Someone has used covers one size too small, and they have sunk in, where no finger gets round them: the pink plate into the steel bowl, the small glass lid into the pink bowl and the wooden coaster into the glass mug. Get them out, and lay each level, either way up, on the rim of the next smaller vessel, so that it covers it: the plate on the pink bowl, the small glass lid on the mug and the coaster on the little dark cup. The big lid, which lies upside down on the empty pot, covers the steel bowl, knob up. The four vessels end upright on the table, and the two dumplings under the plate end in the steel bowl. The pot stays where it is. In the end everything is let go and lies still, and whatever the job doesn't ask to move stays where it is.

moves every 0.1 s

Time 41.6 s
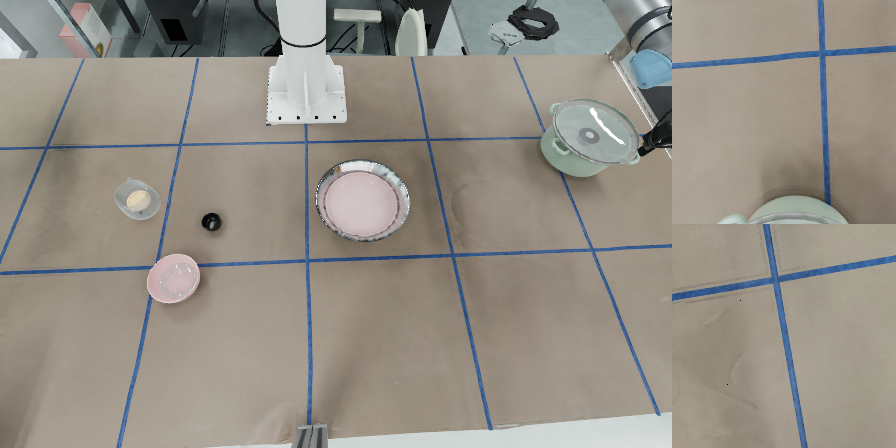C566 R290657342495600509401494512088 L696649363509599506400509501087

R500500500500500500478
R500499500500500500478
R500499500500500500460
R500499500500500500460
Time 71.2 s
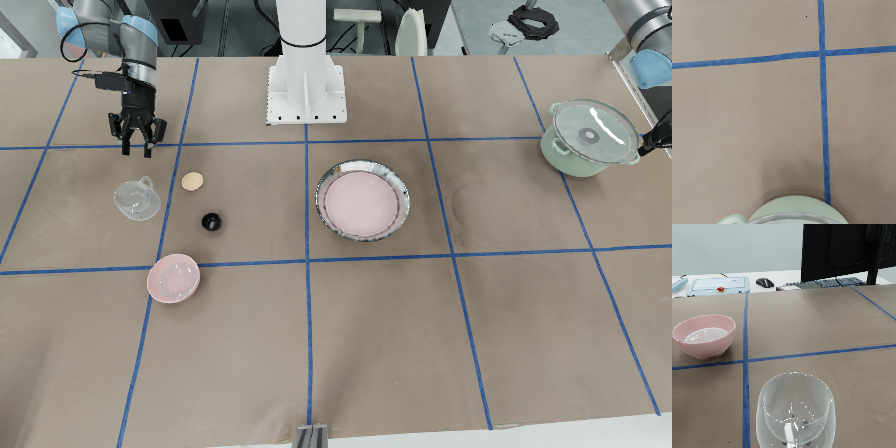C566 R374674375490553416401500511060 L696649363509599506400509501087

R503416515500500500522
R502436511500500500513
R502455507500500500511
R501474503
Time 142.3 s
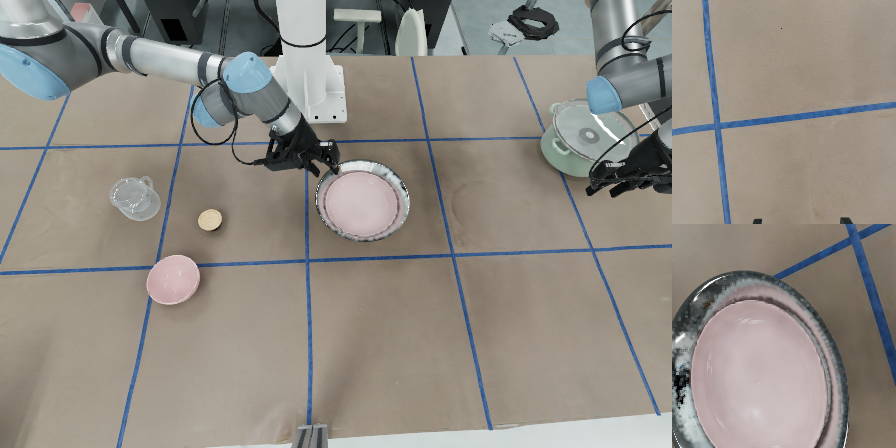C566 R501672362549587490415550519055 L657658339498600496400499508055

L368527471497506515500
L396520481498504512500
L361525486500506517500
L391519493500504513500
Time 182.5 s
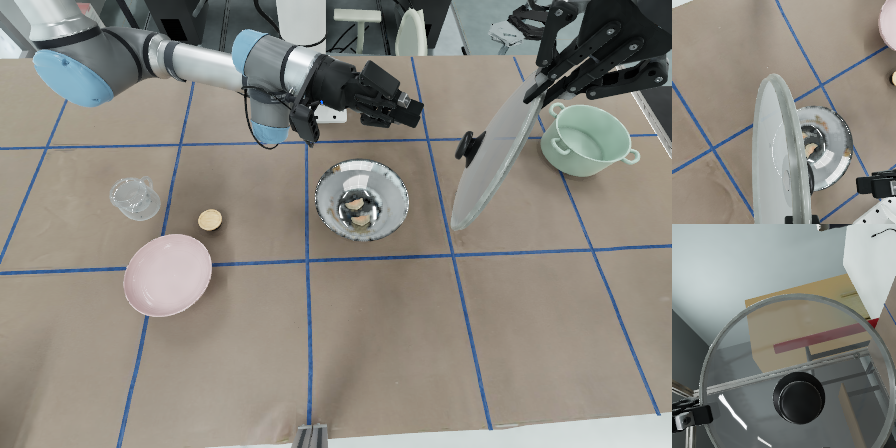C566 R537596338589498454513597520030 L561570321479597511413476544013

R511501490500500500510
R513501487500500500519
R514501485500500500511
R513501485500500500509
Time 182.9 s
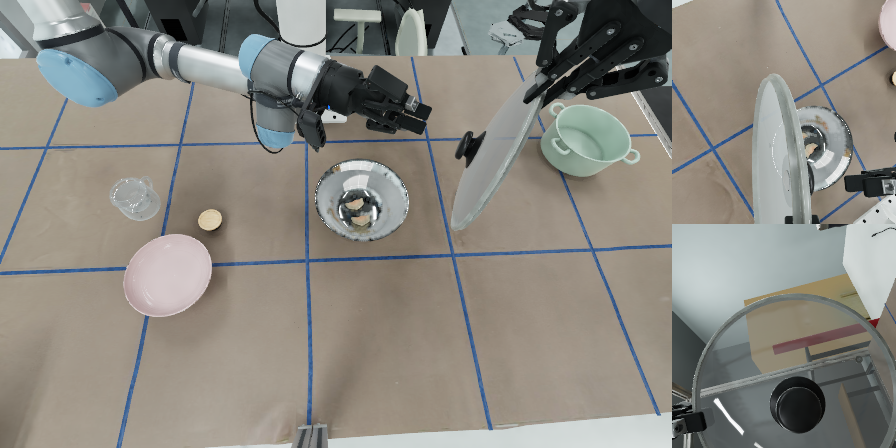C566 R540596336589498454513597520043 L561570321479597511413476544013

R514501484500500500518
R515501484500500500512
R514501485500500500509
R514501485500500500519
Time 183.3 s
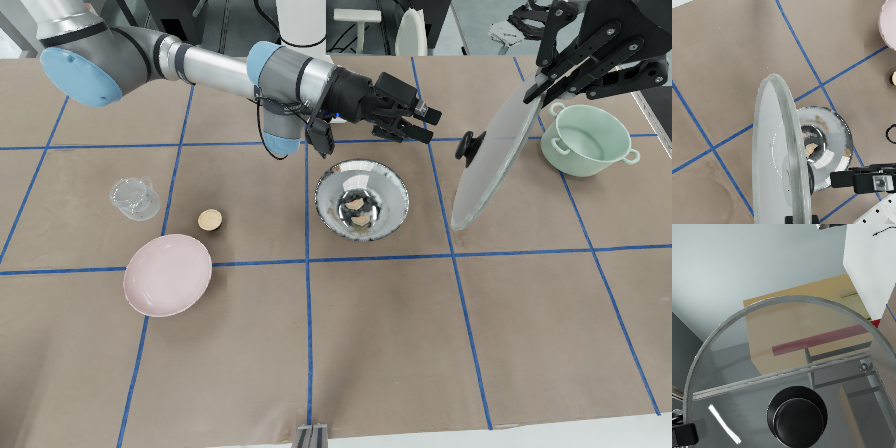C566 R544597333589498454513597520057 L561570321479597511413476544013

R513501486500500500512
R513501486500500500510
R509500489500500500510
R509499490500500500505
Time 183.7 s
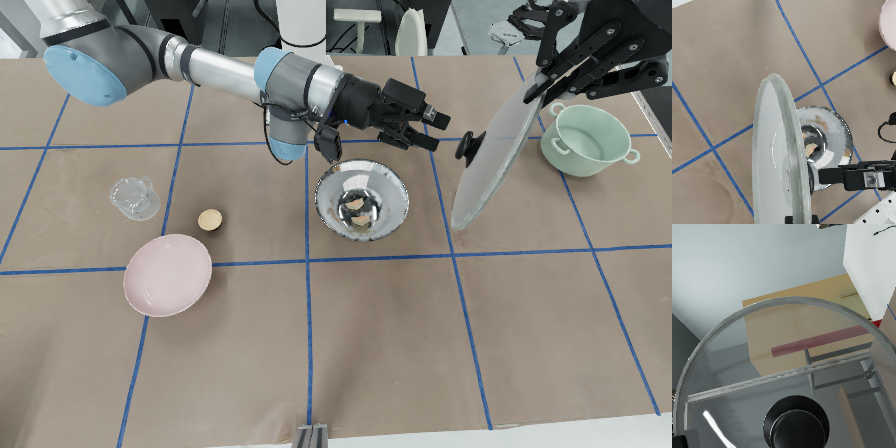C566 R547598330589498454513597521068 L561570321479597511413476544013

R509499491
R509499492
R507499493
R507499493
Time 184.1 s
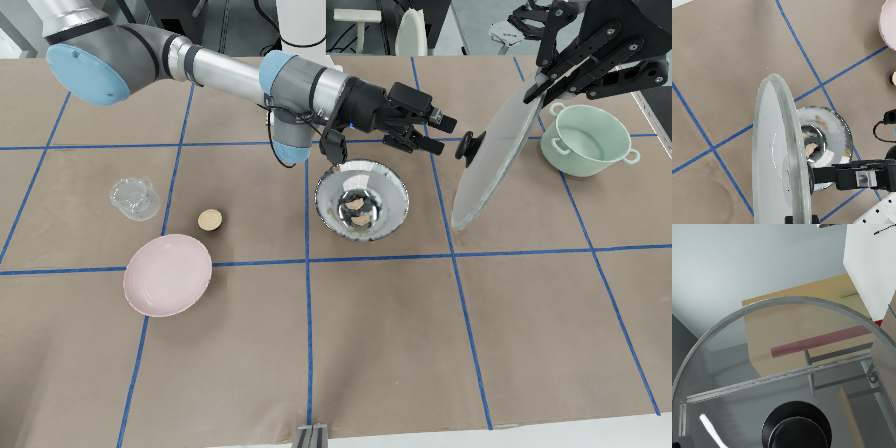C566 R549598328589498454513597521071 L561570321479597511413476544013

R506499494
R507499494
R506499494
R506498494
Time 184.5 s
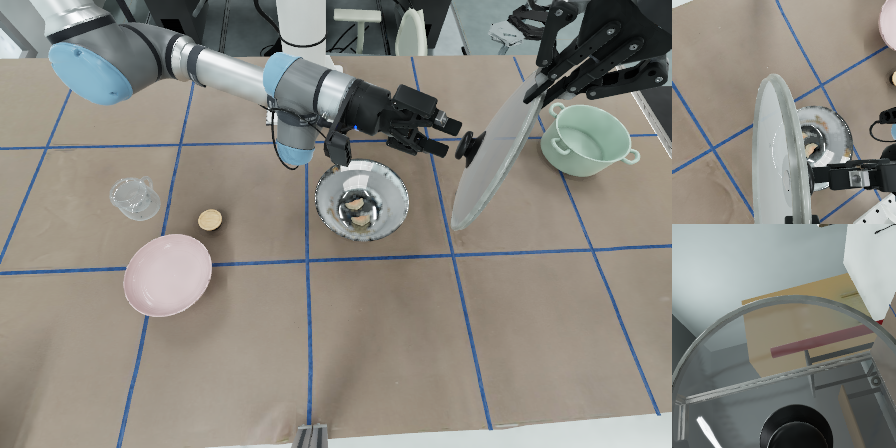C566 R551598327589498454513597521071 L561570321479597511413476544013

R505498495
R505498495
R504498495
R504498495
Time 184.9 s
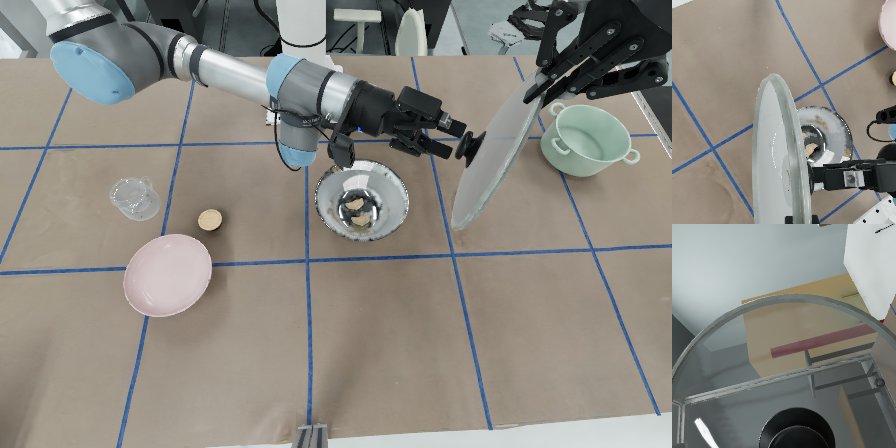C566 R552598326589498454513597521071 L561570321479597511413476544013

R503498496
R503499496
R503499496
R503499496
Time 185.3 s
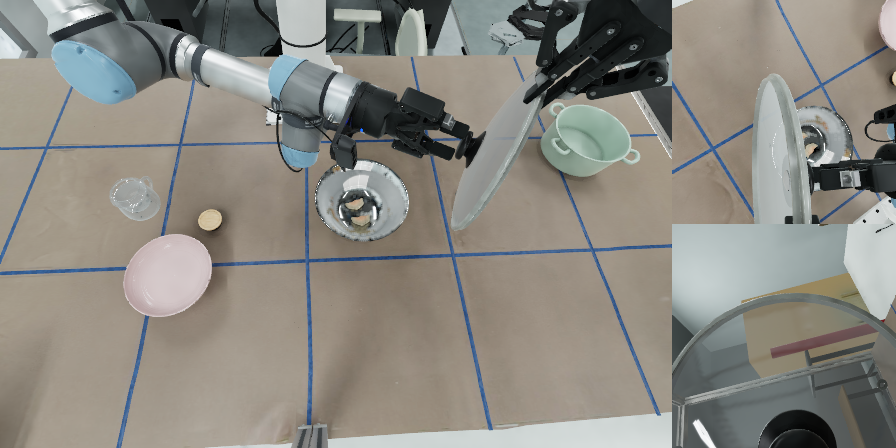C566 R553598326589498454513597521071 L561570321479597511413476544013

R503498496
R503498497
R503498497
R503498497
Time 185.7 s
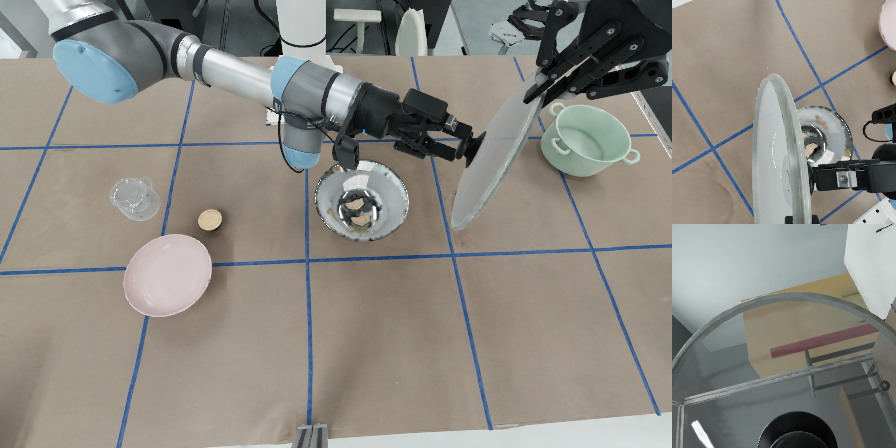C566 R554598326589498454513597521071 L561570321479597511413476544013

R502498497
R502498497
R502499496
R502499496
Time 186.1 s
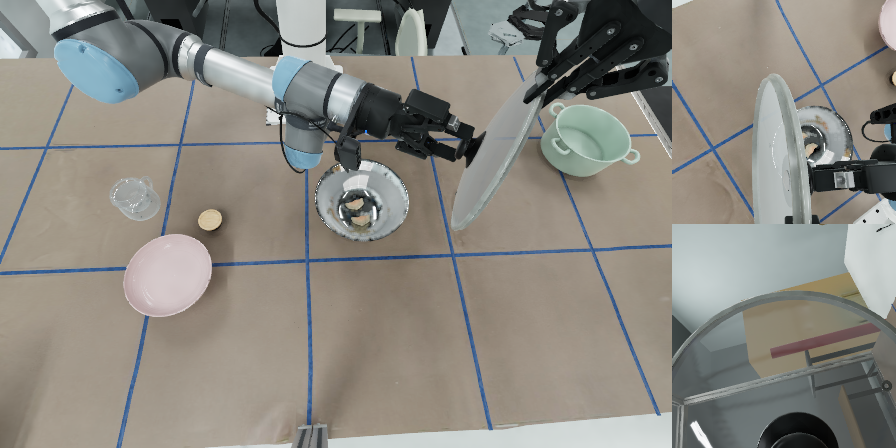C566 R555598325589498454513597521071 L561570321479597511413476544013

R501499497500500500460
R500498497500500500460
R500498498500500500460
R499498498
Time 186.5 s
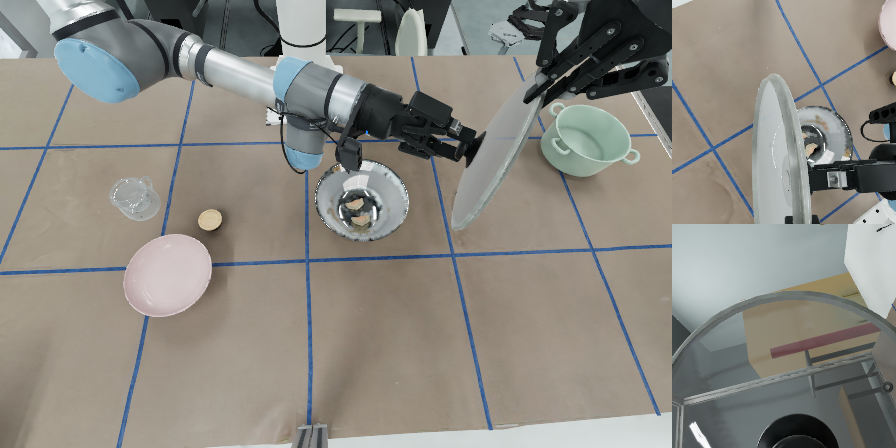C566 R555597325589498455513597521052 L561570321479597511413476544013

R499498498500500500460
R499500498500500500460
R499500498500500500460
R499500499500500500460
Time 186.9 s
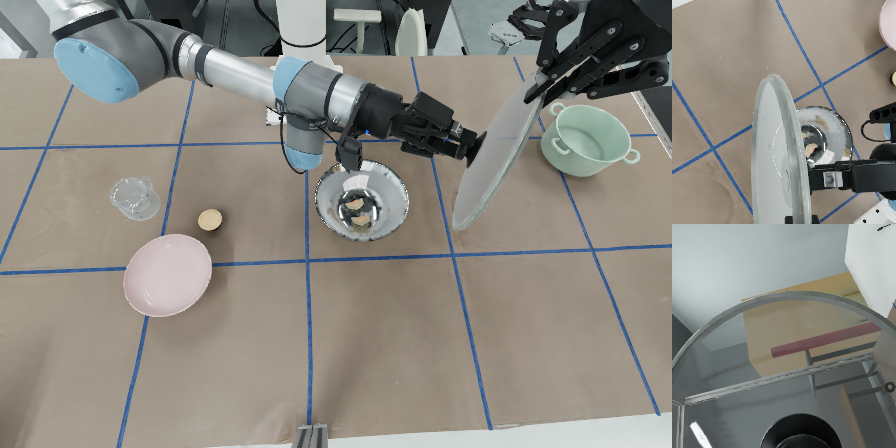C566 R555597325589498455513597521045 L561570321479597511413476544013

R499500499
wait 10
L500500501500500500527
L500500501500500500527
L500500501500500500527
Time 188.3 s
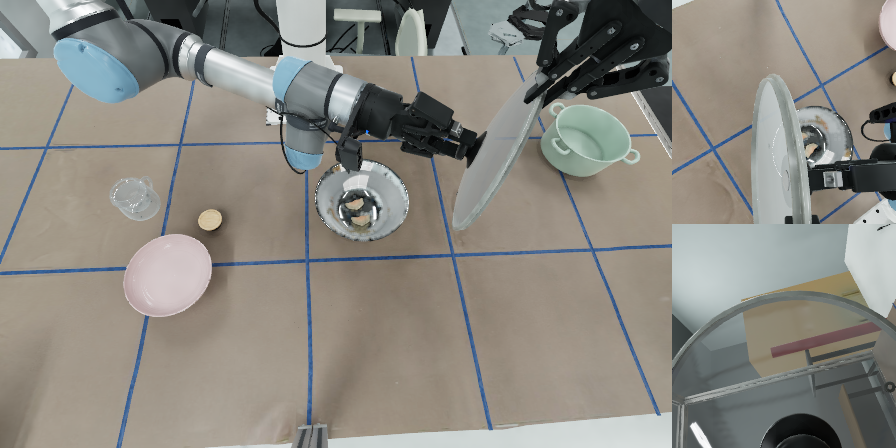C566 R555597325589498455513597521045 L561570321479597511413476544017

L500500501500500500527
L500500500500500500519
hold
L504484498
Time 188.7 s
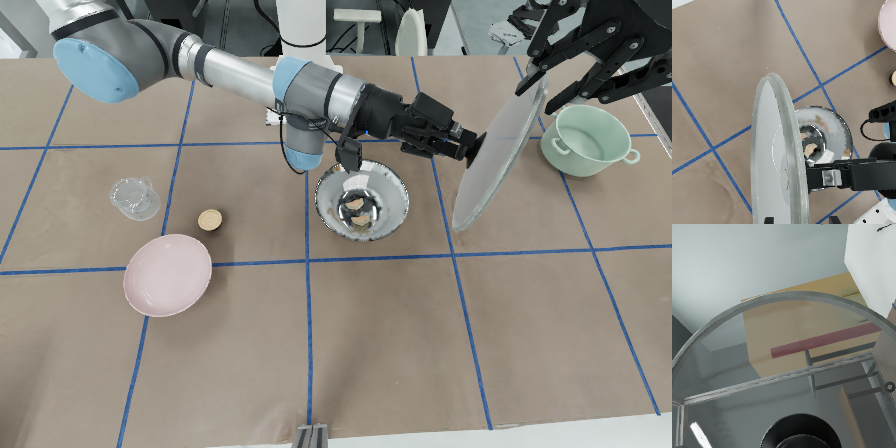C566 R555597325589498455513597521045 L561570321479597511413476544040

L508468496
L514455492
L519446490
L524443487
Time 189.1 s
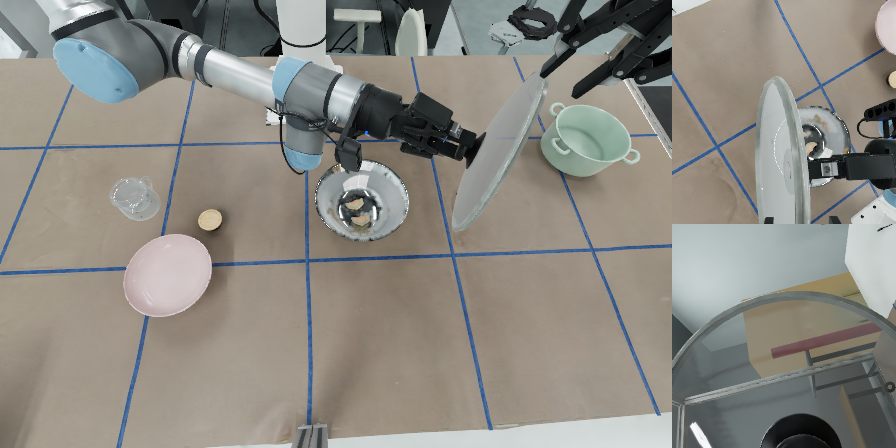C566 R555597325589498455513597521045 L564561319479597511413476544040

L528442486
L523456488
L516469492
L510482495
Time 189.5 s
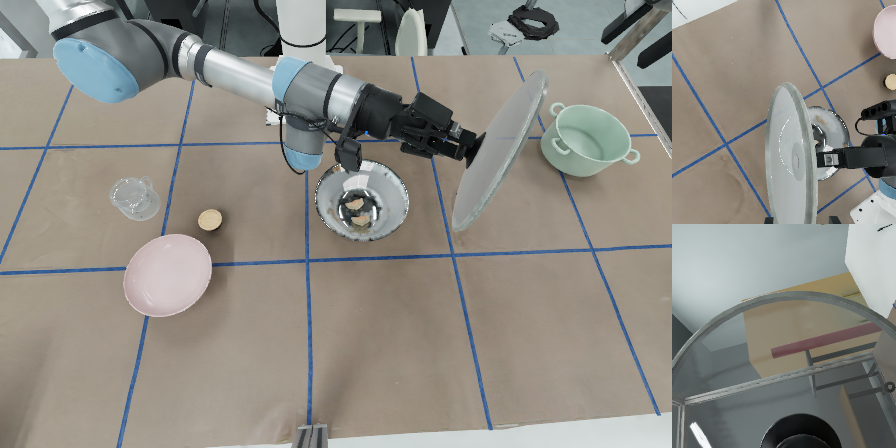C566 R555597325589498455513597521045 L569550316479597511413476544040

L505491498
L502496499
L501498499
hold
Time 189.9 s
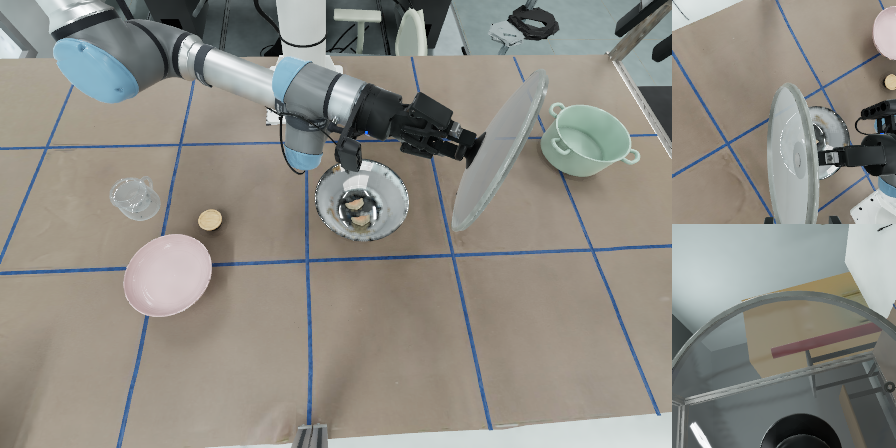C566 R555597325589498455513597521045 L570548316479597511413476544040

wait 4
R501502500
R504505499501500503490
R507511499502500506490
R512518499504501509490
